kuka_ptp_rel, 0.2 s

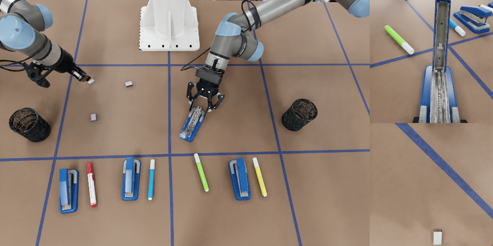R joints 34 -89 105 -57 130 116, 294 -327 51, -23 25 -94, -73 -68 0, 27. L joints -15 -115 -86 -142 -64 -52, 442 99 20, 63 -32 -70, -45 -89 0, 56. Camera 852 -10 807, -42 6 -91, 5 100 5

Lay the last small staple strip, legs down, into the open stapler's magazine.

R: PTP_REL {A1 -1.10, A2 0.67, A3 -1.84, A4 1.75, A5 -0.82, A6 0.86}
R: GRIP(27.8)
L: GRIP(16.0)
